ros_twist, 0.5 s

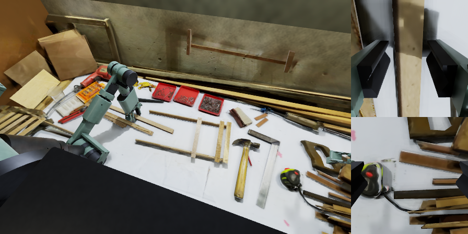R 493 -460 159, 24 0 -97, -5 -100 -2, 75. L 537 407 17, 8 -1 -100, 99 -10 8, 36. Base. Head 20 54. Camera 103 21 744, 55 20 -81, 33 -94 -1

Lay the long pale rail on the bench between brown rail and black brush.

right_twist: {linear: {x: 0.000, y: 0.000, z: 0.000}, angular: {x: 0.00, y: 0.00, z: 0.00}}
right_gripper: {position: 0.075}
left_twist: {linear: {x: -0.020, y: 0.073, z: 0.081}, angular: {x: 0.03, y: 0.11, z: 0.00}}
left_gripper: {position: 0.035}
cmd_vel: {linear: {x: 0.000, y: 0.000}, angular: {z: 0.000}}
head: {pan: 0.00, tilt: 0.00}
